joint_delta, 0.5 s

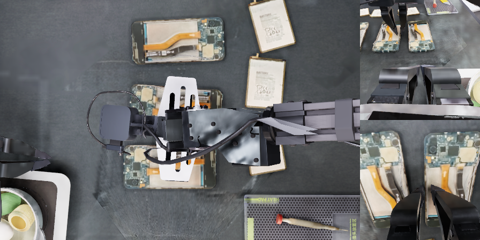R joints 3 28 7 -1 46 9, -23 9 14, 0 18 -98, 100 -7 -1, 9. L joints -30 -20 83 -36 -37 20, -68 204 82, -9 -86 -49, -99 11 -1, 0. Camera -26 -17 865, 2 2 -100, 0 -100 -2

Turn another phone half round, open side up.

R500490504500499500491
